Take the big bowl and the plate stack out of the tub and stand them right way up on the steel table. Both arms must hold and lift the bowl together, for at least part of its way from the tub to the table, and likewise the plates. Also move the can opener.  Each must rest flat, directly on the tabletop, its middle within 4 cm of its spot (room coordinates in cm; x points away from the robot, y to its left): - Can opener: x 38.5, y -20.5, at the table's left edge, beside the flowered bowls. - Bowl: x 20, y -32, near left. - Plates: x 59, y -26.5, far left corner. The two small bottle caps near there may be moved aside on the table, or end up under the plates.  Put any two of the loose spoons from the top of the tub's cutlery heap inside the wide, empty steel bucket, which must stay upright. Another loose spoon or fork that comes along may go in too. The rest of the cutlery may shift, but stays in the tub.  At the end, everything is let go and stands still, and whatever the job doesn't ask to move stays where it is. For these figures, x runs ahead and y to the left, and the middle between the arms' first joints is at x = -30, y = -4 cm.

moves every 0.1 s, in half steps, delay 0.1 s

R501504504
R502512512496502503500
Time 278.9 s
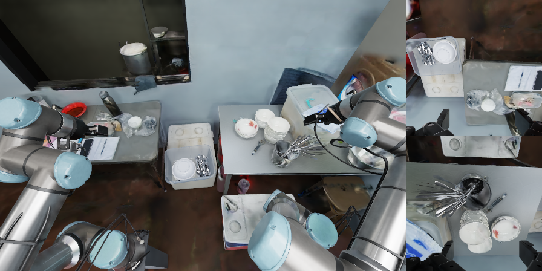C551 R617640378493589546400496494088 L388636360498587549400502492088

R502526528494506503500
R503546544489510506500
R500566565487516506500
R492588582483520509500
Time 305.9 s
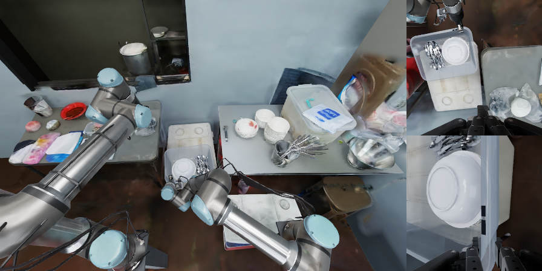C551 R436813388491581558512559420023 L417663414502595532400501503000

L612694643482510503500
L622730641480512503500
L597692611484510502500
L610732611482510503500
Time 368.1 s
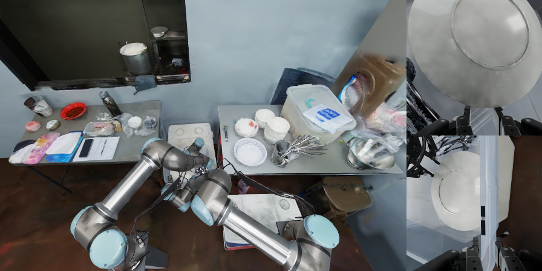C551 R435813387490581557515558420022 L463835448466594508413466536034

R505500505 L493486481484534527500
R505500505 L493482483481532523500
R505500505 L491474481481528521500
R505500505 L489468479483522519500
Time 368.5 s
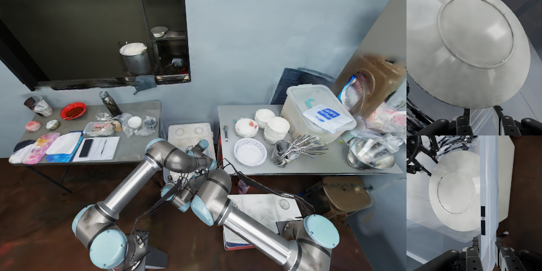C551 R435813387489581557515558420022 L463833447457590510424458549034

R505500507 L485460480486516514500
R505500507 L483454478488512512500
R505500507 L478450477489508508508
R505500507 L474448478491506505508
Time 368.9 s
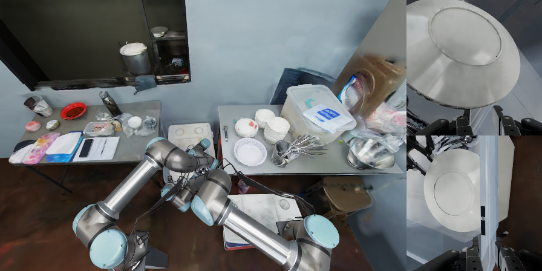C551 R434813387489581557515558420022 L462828446453588508430457557034

R505500507 L470448478492504503517
R505500507 L467448481494500503517
R505500507 L463450483494494503524
R505500505 L461452484495488505520
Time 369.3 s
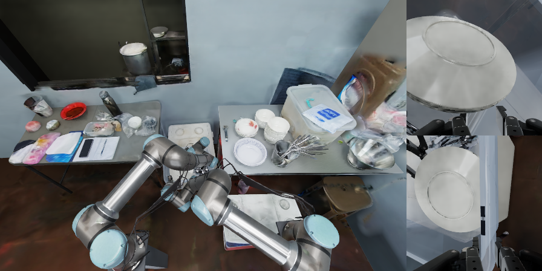C551 R435813387490581557515558420022 L459821443451587506432458560046

R505500505 L457454484493482507529
R505500505 L455458484493476509524
R505500505 L457464482497464509522
R505500505 L463468481501456508516
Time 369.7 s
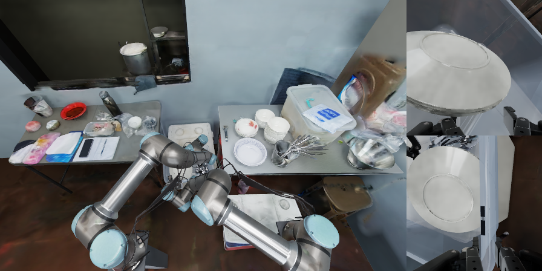C551 R435813387490581557515558420022 L454816441449586501430457557065

R503500506 L468474478505448507512
R503500504 L472476476507444507505
R503500504 L476478473509442507505
R503500504 L479478471509440509500
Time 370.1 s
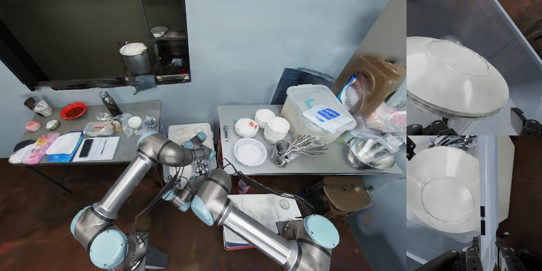C551 R435813387490581557515558420022 L450813439447584491421454542079

R503500504 L481478470510440511500
R503500504 L485478470508438513500
R503500504 L487478468508438515500
R503500504 L489478467508438515500
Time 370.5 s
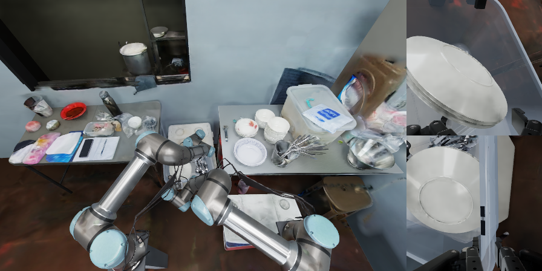C551 R435813387490581557515558420022 L448810435447582481416450519081

L489482465507438517500
L490482463507440517500
L490482463507440519500
L492482463507440521500
